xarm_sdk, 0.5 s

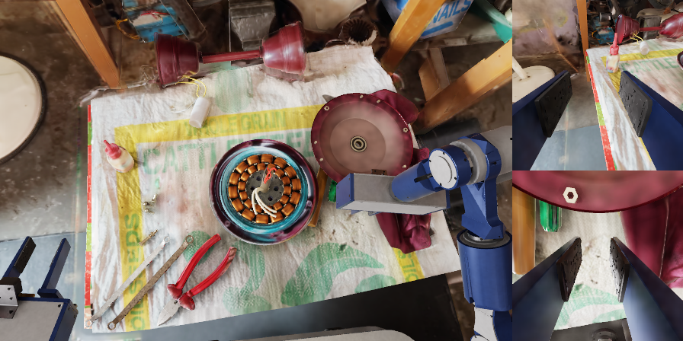R 445 -180 47, 8 -1 -100, -15 -99 0, 27. L 403 379 135, 90 -12 -41, -14 -99 0, 48. Camera 302 83 734, 32 -8 -94, -9 -99 5
right.set_servo_cartesian([445.3, -179.5, 46.6, 179.9, -4.5, -8.8])
right.set_gripper_position(265)
left.set_servo_cartesian([402.6, 379.0, 134.8, -179.6, -65.6, -8.4])
left.set_gripper_position(471)

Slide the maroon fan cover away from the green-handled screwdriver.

right.set_servo_cartesian([473.2, -182.6, 45.5, 180.0, -5.3, -9.0])
right.set_gripper_position(262)
left.set_servo_cartesian([402.4, 378.1, 134.9, -179.8, -65.6, -8.2])
left.set_gripper_position(480)
